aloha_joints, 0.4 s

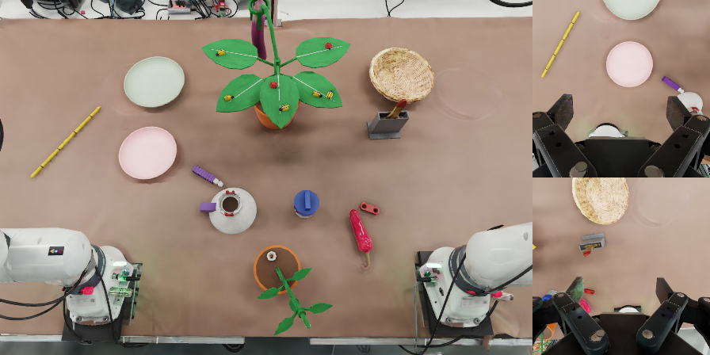R joints -2 0 2 -82 0 80 7, 534 -517 518, -7 -2 -100, -9 -100 3, 85. L joints 1 -7 -9 -87 0 78 -10, 480 462 546, -3 3 -100, 5 -100 -3, 85. Camera -84 17 1053, 35 1 -94, 0 -100 -1
[0.011, -0.129, -0.157, -1.520, 0.002, 1.367, -0.181, 1.00, -0.028, 0.003, 0.032, -1.434, -0.001, 1.388, 0.125, 1.00]

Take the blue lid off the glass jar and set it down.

[-0.001, -0.161, -0.176, -1.576, -0.008, 1.391, -0.213, 0.82, -0.028, 0.003, 0.032, -1.434, -0.001, 1.388, 0.125, 1.00]
